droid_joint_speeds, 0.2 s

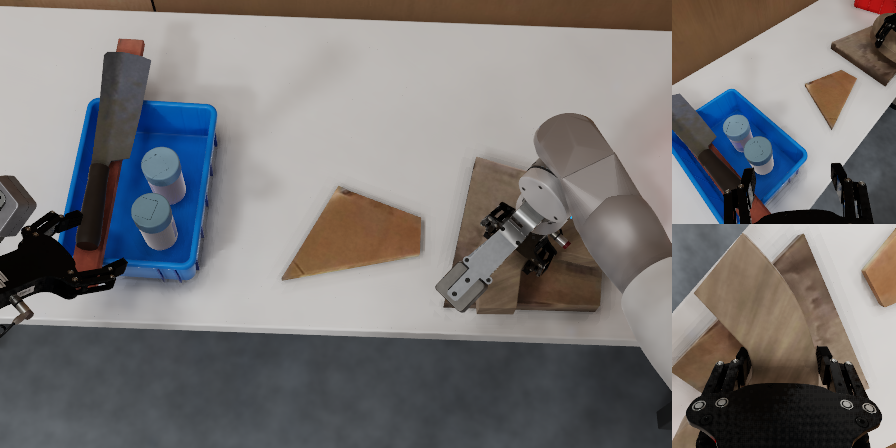R joints 91 19 -122 -43 10 -25 57, 582 -207 72, 12 4 -99, 65 75 11, 57. L joints -13 67 16 -99 -52 27 -31, 501 270 213, 62 -58 -53, -68 -73 0, 72. Camera 115 -13 1123, 42 2 -91, 5 -100 0

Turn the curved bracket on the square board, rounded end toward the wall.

[0.03, 0.02, -0.14, 0.09, -0.54, -1.02, -0.47, 0.51, 0.00, 0.00, 0.00, 0.00, 0.00, 0.00, 0.00, 0.01]
